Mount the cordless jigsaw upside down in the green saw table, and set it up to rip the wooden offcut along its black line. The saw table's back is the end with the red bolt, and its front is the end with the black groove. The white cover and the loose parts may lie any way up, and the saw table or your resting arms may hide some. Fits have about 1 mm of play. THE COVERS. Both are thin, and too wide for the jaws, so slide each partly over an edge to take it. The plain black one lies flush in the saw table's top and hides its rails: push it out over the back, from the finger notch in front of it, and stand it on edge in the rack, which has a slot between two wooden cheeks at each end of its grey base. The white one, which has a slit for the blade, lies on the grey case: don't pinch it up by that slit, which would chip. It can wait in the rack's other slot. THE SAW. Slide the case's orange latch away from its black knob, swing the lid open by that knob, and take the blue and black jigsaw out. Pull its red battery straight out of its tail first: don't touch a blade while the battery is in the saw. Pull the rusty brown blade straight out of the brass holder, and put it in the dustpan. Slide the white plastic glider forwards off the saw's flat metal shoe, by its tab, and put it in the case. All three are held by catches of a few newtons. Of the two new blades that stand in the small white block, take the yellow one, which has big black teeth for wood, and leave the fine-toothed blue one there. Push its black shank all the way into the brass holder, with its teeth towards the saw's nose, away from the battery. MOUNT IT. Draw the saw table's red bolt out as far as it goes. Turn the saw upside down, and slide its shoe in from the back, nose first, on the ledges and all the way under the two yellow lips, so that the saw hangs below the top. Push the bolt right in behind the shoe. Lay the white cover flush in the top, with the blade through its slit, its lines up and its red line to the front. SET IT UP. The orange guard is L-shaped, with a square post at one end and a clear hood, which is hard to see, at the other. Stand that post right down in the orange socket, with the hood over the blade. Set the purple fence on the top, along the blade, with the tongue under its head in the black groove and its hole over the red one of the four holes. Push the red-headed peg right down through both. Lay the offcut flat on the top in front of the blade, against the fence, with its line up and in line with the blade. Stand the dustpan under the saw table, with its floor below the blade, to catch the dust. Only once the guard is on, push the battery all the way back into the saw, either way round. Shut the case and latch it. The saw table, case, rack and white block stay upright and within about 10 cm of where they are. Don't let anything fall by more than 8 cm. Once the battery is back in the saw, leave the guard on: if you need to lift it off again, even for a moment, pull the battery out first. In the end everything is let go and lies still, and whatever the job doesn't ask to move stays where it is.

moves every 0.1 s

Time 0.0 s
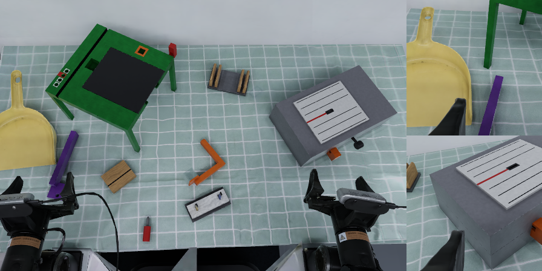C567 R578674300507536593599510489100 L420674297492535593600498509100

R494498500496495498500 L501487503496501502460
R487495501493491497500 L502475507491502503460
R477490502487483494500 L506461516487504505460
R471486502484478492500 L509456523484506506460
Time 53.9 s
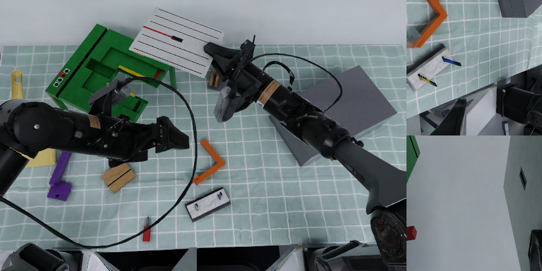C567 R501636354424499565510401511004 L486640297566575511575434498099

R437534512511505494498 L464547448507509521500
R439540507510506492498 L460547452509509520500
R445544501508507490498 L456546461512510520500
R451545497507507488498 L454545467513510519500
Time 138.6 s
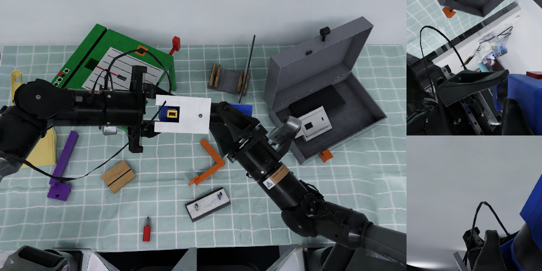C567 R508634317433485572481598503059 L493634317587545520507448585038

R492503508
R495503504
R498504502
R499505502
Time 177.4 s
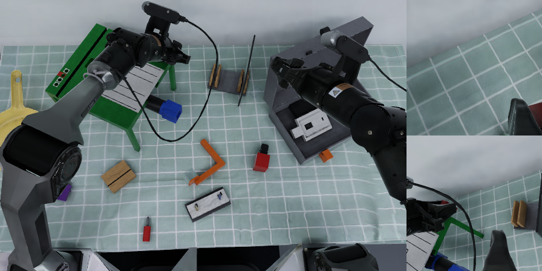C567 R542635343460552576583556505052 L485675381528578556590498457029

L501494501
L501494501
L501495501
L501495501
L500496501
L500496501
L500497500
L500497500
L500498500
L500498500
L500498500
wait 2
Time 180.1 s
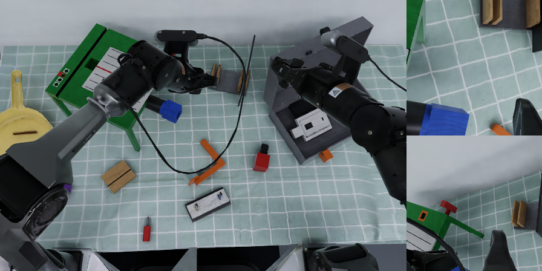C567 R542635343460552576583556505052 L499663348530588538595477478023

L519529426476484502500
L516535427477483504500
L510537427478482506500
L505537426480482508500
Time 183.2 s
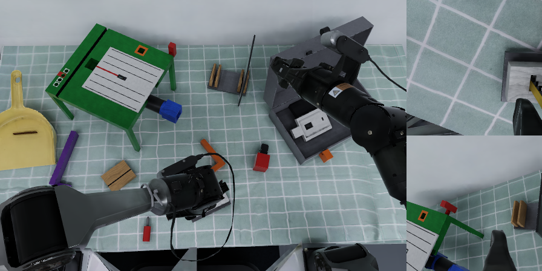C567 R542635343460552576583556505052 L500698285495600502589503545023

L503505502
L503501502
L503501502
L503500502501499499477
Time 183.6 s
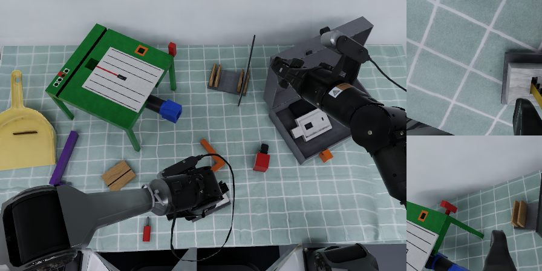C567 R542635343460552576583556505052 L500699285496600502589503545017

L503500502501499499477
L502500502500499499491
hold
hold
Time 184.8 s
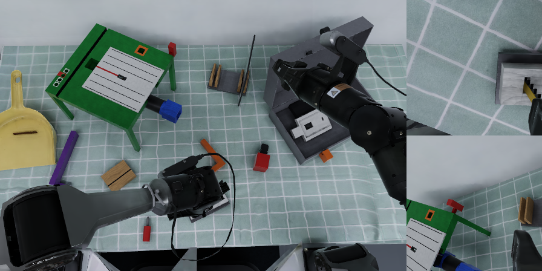C567 R539635342457551574578562503024 L501699285496600503589502546002

R463508473480503533500 L500485499
R458507467475504537500 L500481499
R457505464473505539500 L500478499
R459502463471505539500 L499470499501501499499
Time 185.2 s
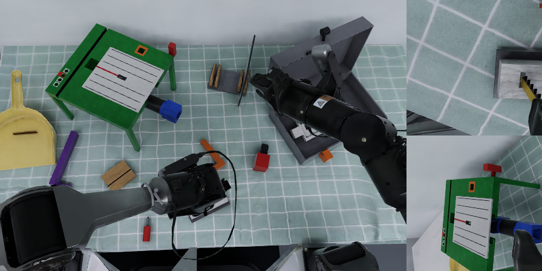C567 R526636333440549563549585480024 L501695285495600503589503546002

R461500462470504538500 L499464498
R464498462468503536500 L498471499
R466497462468503535500 L498481498
R473496467472502529500 L495484499496499494499
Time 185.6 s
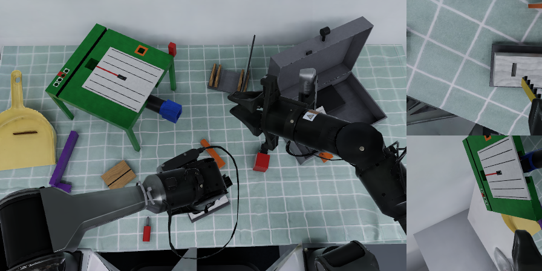C567 R515635322425543551514585450024 L501688285496600503589502546002

R479497472476502523500 L493482501491496488499
R488498482485501514500 L492471505487492477499
R494500488491500507500 L492464509486489468499
R498501493496500503500 L494454516491486461499
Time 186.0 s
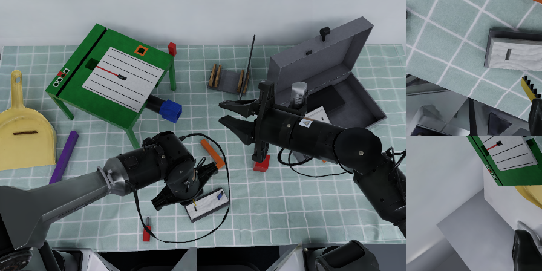C567 R511634318420539546502578437024 L498680287520597490582489555002

R499501493498499502500 L495448521496484458499
R499501494 L492443528504482458499
R499501494 L489441533509480459499
R500501496 L486439538514477462499
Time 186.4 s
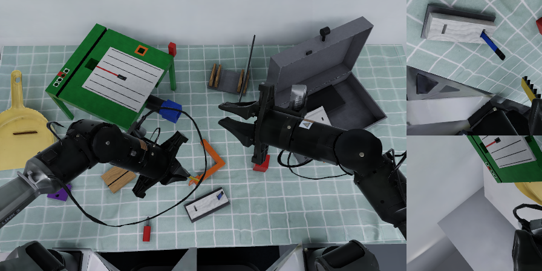C567 R511634317420538546501577437024 L495666296558582498560459569002

R500501497 L485437542518474465499
L496433541518473469499
L506429540517472472499
L513436529513478477499
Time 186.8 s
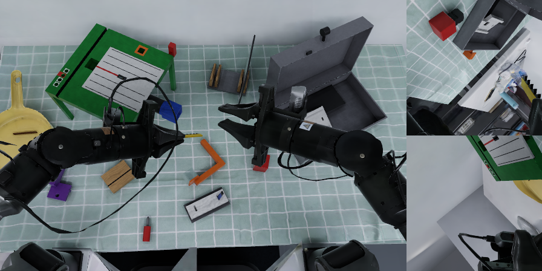C567 R511634316419538545501577436024 L493647310577555532520432570002

L515444519509483481499
L510462508505491487499
L505476502503495492499
L501486498502499496499
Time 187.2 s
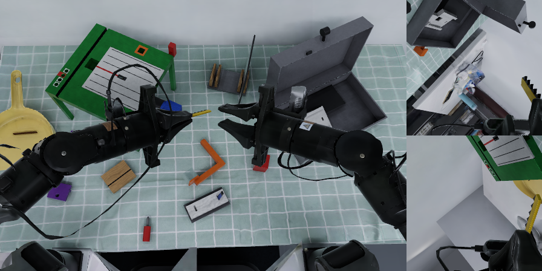C567 R511634316419538545501577436024 L497636316578542547500426567002

L501488497502500497499
L501489497502500498499
L501489497502500498499
L500490497502500498499
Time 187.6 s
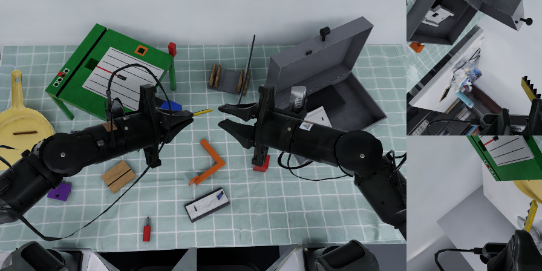C567 R511634316419538545501577436024 L498634315578540547498426567002

L499494499
L500497499
L500499500
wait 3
R493503504499502499500
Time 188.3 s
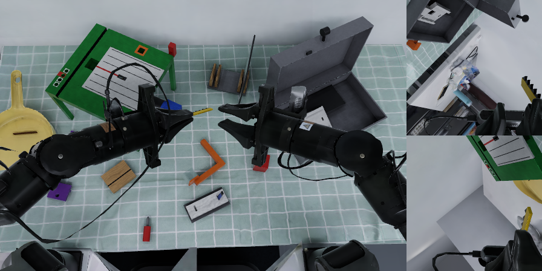C567 R510634316419538545501577436024 L497633315579539547497425566002

R487505507499503497500
R486506511499503497500
R488506514500504497500
R489504514501503498500
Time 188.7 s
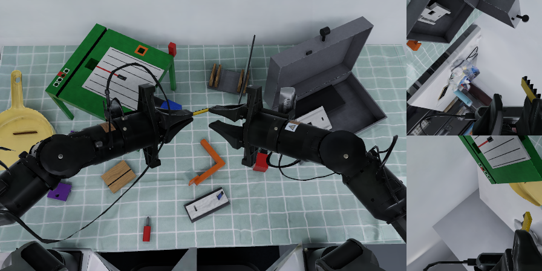C567 R507637316421541545502575434024 L497633315579539548498425566002

R489503514
R489503514
R489503513
R493500511
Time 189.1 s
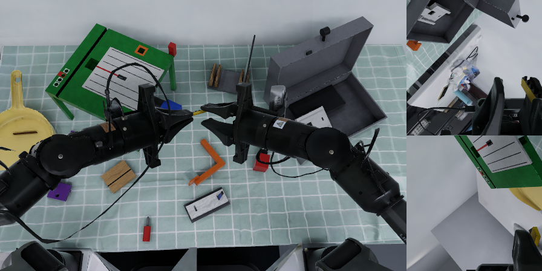C567 R503639318422543545503575434024 L497633315579539548498425566002

R496498509
R498496507
R498496507
R498497507502501501477
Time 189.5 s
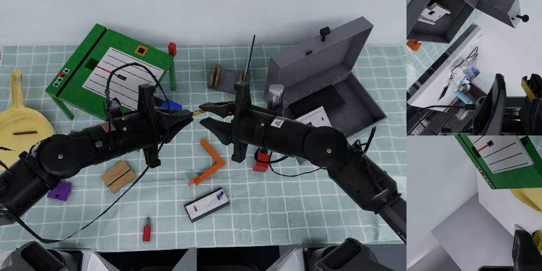C567 R502639319422542546503576435017 L497633315579539547498425566002

R498497507502501501477
R499498505501501500491
R499501502
hold
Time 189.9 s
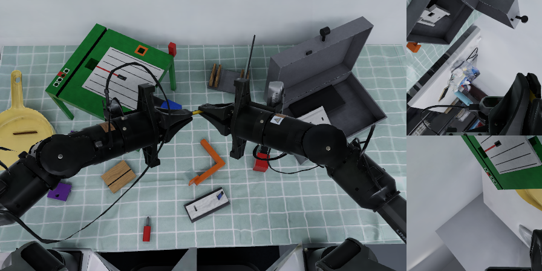C567 R502638321422541547501576435002 L497633315578539548498424565002

hold
hold
hold
hold
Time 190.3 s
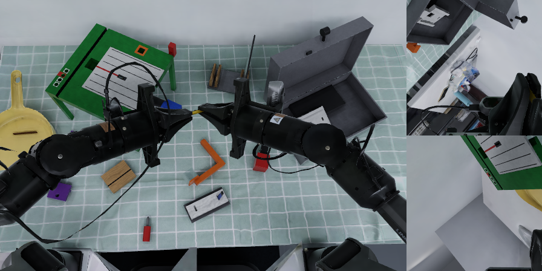C567 R502638321422541547501576435002 L497633316578539548498424565002

hold
hold
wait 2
L501501499500500500519
L501501499500500500519
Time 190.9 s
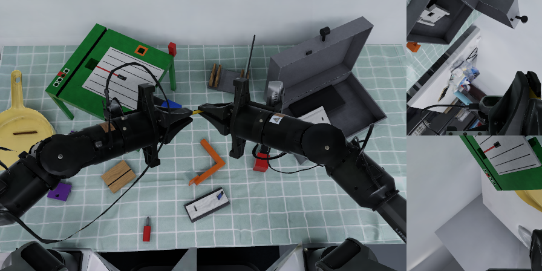C567 R502639321422542547502576435002 L497633315579539548498425566013

L500501500500500500513
R501498499 L499501501
R501497499 L499501502
R501498498 L499501502
R501498499 L499501502
R501498499 L499501501
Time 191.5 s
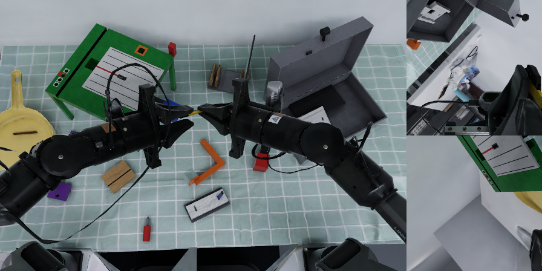C567 R502639321422542547502576435002 L498633315579539547498425566020

R501498499
R501499499
R500499499
hold
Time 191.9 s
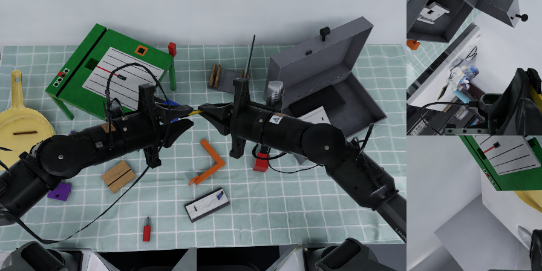C567 R502638321422542547502576435002 L498633315579539548497425566020

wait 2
R502501509504500495499 L490497495
R503501518509500489499 L480494490
R504495535518500481499 L471492491500500502500
R504490549524501475499 L466493493501500504500
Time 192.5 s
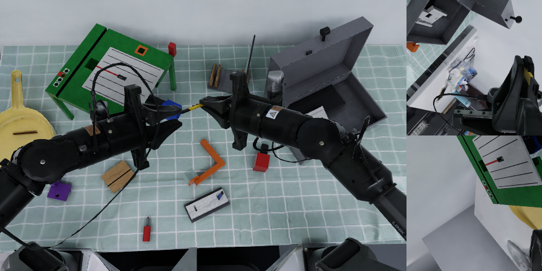C567 R503638326427546551513582445002 L491631314578539550497423564020

R502480559531501473499 L462502513503497510500
R499474562534500472499 L459510531506496515500
R494471563536499473499 L454514544507495518500
R490471562537499474499 L450517549506494520500
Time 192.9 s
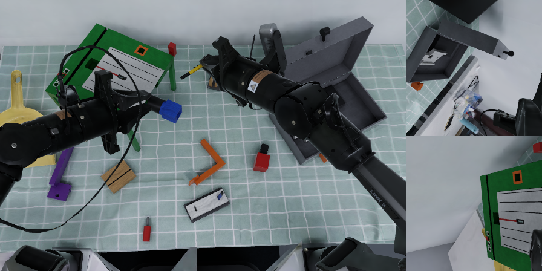C567 R503631346441545567541588477002 L476633324568546557505419559020

R483476558538496475499 L449520550504495520500
R476481555538494476499 L450521551503495521500
R472488541532491480499 L452522550502495520500
R470493528526489484499 L454523548501495520500
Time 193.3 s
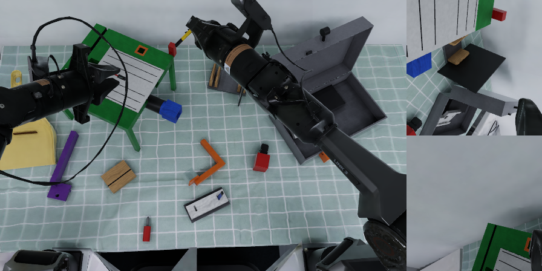C567 R497627362447532578563577512002 L459639340552557564519420556020

R451499525533480478499 L461521539500496516500
R459499517525483483499 L476514524500498510500
R472499509517488489499 L489506512500499504500
R488497502507495497499 L496501505
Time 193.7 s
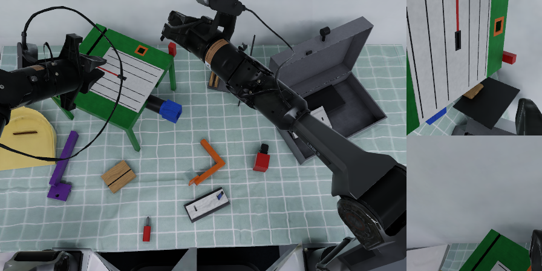C567 R487629367440525576571560537002 L452644347544562565526422557020

R494493501504498500499 L498500504
R495494501503498500499 L498501503
R496495501 L499501503
R497498501 L499501503
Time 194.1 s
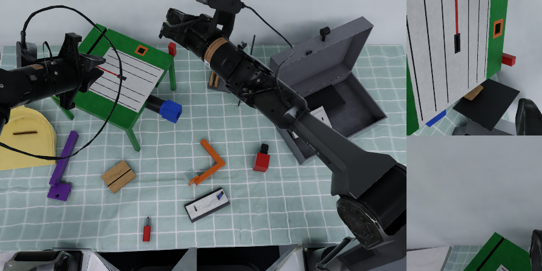C567 R486628368438522576570559540002 L451644348544562565527422557020

R498500501 L500500502
hold
hold
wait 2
R491501502505497497499 L496502503500500502500
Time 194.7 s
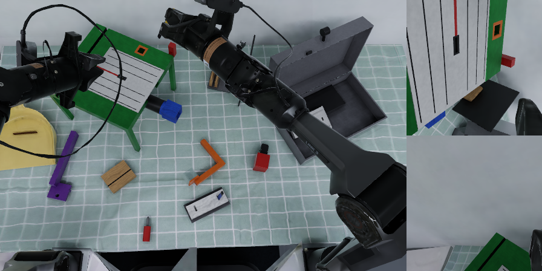C567 R485628368438522575570558541002 L451644348543562565526422557020

R482503505510493493499 L492504506500500503500
R466510506519487487499 L493504505500500503500
R455515506525483483499 L496503503
R446526498528478480499 L499502500
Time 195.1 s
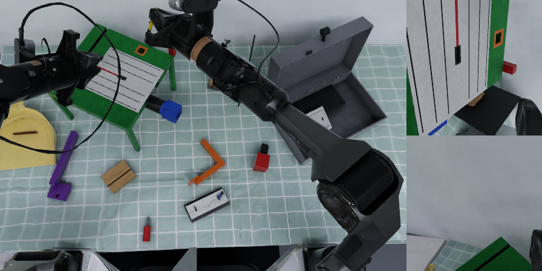C567 R474631370430516569569538561002 L449644350542563565527423557020

R442533491527475480499
R447542481521473480499
R453549474515472480499
R468544475508479484499
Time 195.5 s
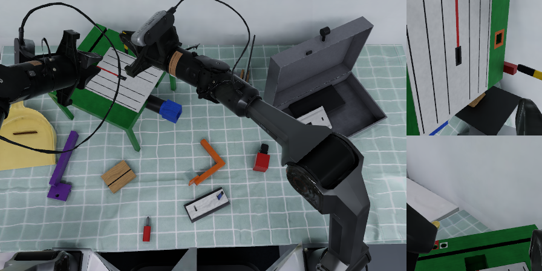C567 R458646365415520550552506585002 L449645350542563565528423557020

R479537479503485488499
R487527485500492494499
R491521490499496497499
R495513494
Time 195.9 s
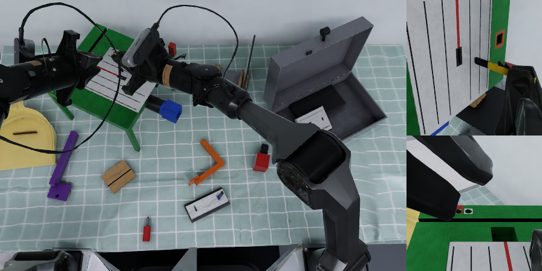C567 R453654360412526541542500591002 L449645350542563565528423557020

R498508497
R501505498
R501505499
R501505499
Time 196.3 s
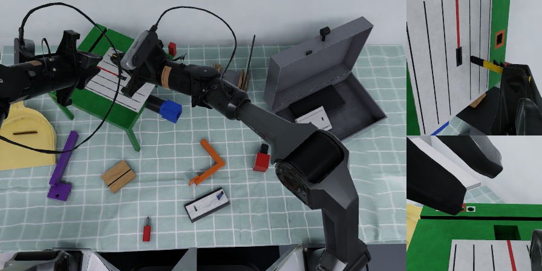C567 R452655359412526540541499591002 L449645350542563565528423557020

R501504499
R501503499
R501502500
hold
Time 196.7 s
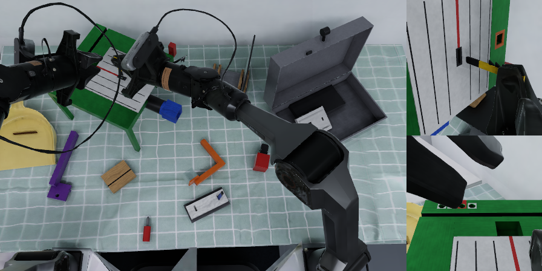C567 R453656359412526540542500591002 L449645350542563565528423557020

hold
hold
R501503500
R501506500
R501505500
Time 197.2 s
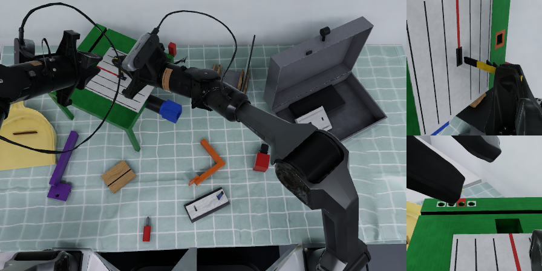C567 R453657359413526541542501591002 L449645350542563565528423557020

R500502500
hold
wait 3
R500502499500498499499
R500503499
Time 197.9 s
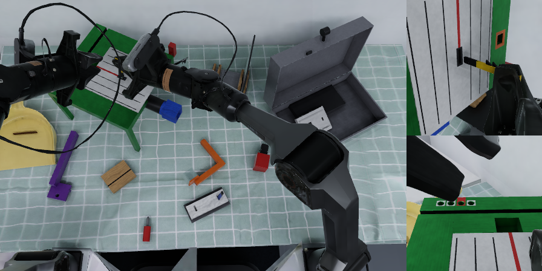C567 R453658359413526541542501591002 L449645350542564565528423557020

R500502499
hold
hold
hold
hold
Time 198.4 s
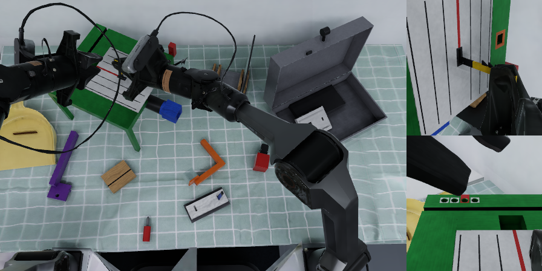C567 R453658358412527539541501591002 L449645350542564565528423557020

hold
hold
hold
hold
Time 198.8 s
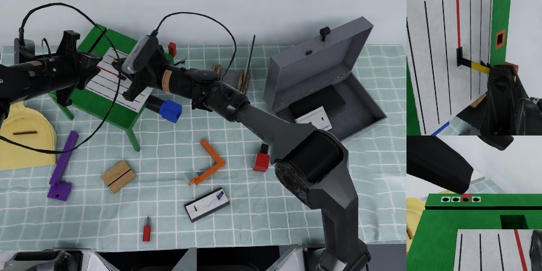C567 R453658358412527539541501591002 L449645350542564565528423557020

hold
R500499502
R500500503
R500500502
R501499502
R501502502
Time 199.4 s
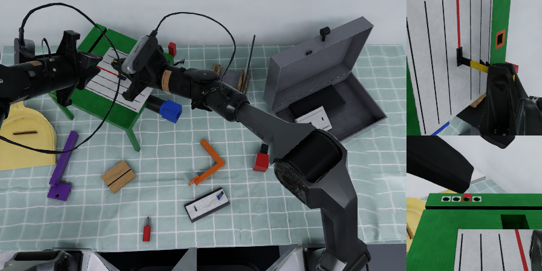C567 R452659358412527538540501592002 L449645350542564565528423557020

R501506502
R501509502
R502512502
R502512503
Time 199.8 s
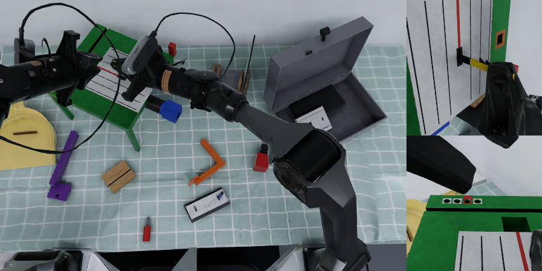C567 R452659358411526538540500592002 L449645350542564565528423557020

R503511502
R503512502
R503512502
R503512502
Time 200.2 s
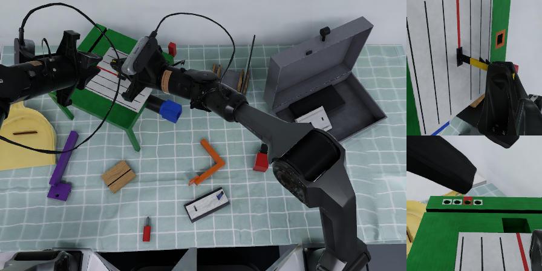C567 R452659358411525538539500592002 L449645350542564565528423557020

R503511502
R503511502
R503511502
R503510502
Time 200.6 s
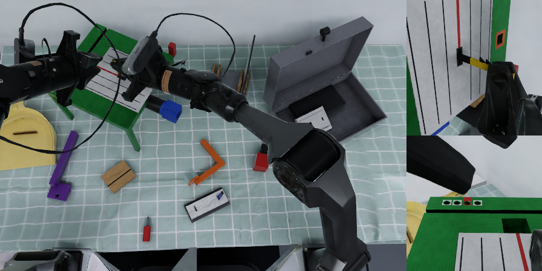C567 R452659358411525538540501592002 L449645350542564565528423557020

R503510501
R503509501
R502509501
R502508501
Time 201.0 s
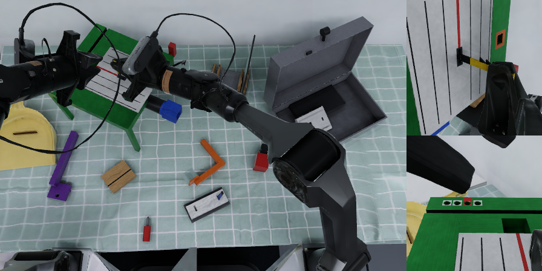C567 R452659358411524538540501592002 L449645350542564565528423557020

R502508501
R501507500
R501506500
R501506501
R501505501
R501504501
R501505501
R501504501
R501504501
R501503501
R501503501
R501503501
R501504501
R501504501
R501503501
R501503501
R501503501
R500497500
R499491499
R499492500
R499494500
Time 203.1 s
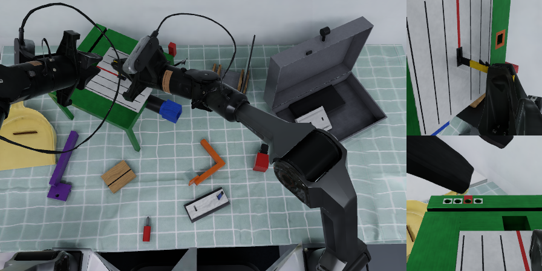C567 R452659358411526538540502592002 L449645350542564565528423557020

R498496499
R496499498502499500499
R498499500
R500499502
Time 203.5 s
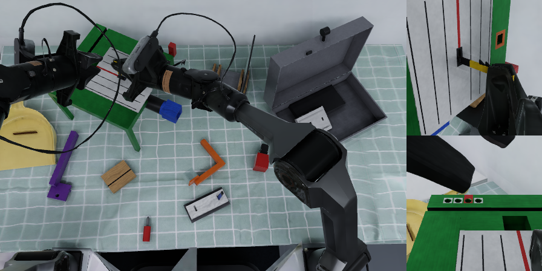C567 R452659358411526538540502592002 L449645350542564565528423557020

R500499503
R501499504
R499498502
R497498500
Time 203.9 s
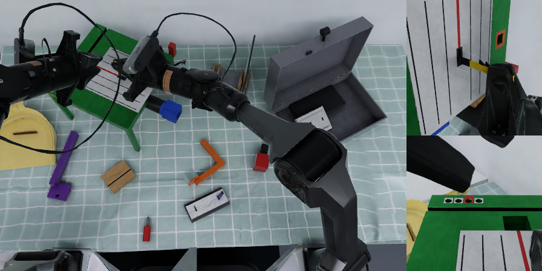C567 R452659358411526537539502592002 L449645350542564565528423557020

R497498499
R497498498
R496498497
R496499496
R498500499
R500502503
